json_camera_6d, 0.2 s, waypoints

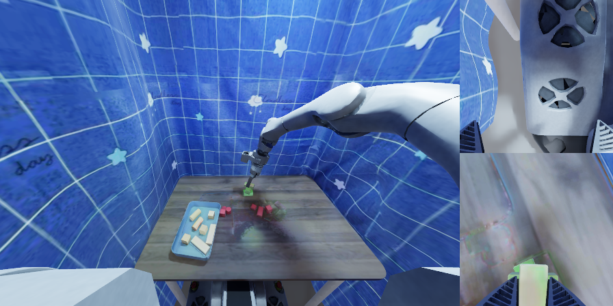R 117 190 798, -21 81 55, 38 -46 80, 29. L -205 798 487, -1 83 55, 100 1 1, 119. Base. Camera 648, -1 -87 -49
{"right": {"position": [0.117, 0.190, 0.798], "rotation": [-0.901, -0.377, 0.213, 0.381, -0.455, 0.805], "gripper": 0.029}, "left": {"position": [-0.205, 0.798, 0.487], "rotation": [-0.002, -0.551, 0.834, 1.000, 0.006, 0.006], "gripper": 0.119}, "base": [0.000, 0.000, 0.000]}

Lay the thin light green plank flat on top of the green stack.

{"right": {"position": [0.117, 0.195, 0.799], "rotation": [-0.901, -0.376, 0.215, 0.381, -0.453, 0.806], "gripper": 0.018}, "left": {"position": [-0.205, 0.798, 0.487], "rotation": [-0.002, -0.552, 0.834, 1.000, 0.007, 0.007], "gripper": 0.119}, "base": [0.000, 0.000, 0.000]}
